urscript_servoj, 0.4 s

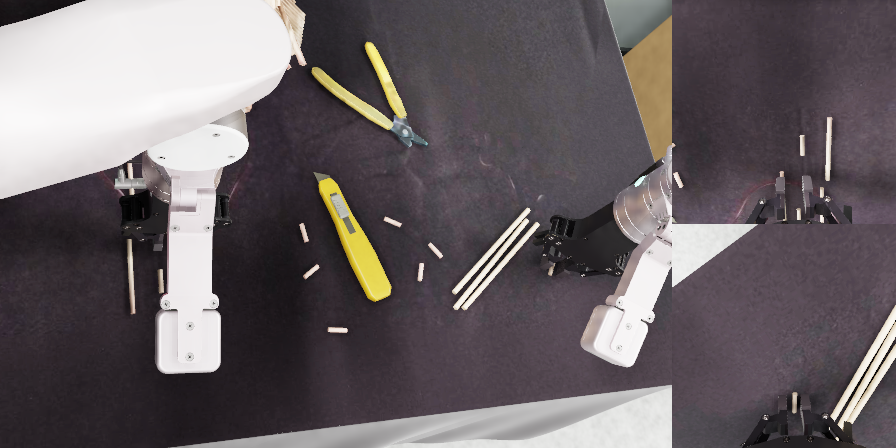R joints 89 61 -121 -90 -20 -25 51, 380 -343 12, 0 -1 -100, 49 87 -1, 13. L joints -88 24 115 -84 16 -27 -56, 409 69 32, -1 -9 -100, 0 100 -9, 16. Camera 159 184 709, 34 -35 -87, -13 -94 32
servoj([1.5497, 1.0568, -2.1075, -1.5641, -0.3489, -0.4399, 0.8988]) # right
rq_move(209) # right
servoj([-1.5376, 0.4220, 2.0062, -1.4646, 0.2780, -0.4743, -0.9770]) # left
rq_move(196) # left

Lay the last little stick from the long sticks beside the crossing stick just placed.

servoj([1.5467, 1.0537, -2.1079, -1.5606, -0.3501, -0.4390, 0.8954]) # right
rq_move(215) # right
servoj([-1.5472, 0.9777, 1.9551, -1.6382, 0.5657, -0.7952, -0.4290]) # left
rq_move(189) # left
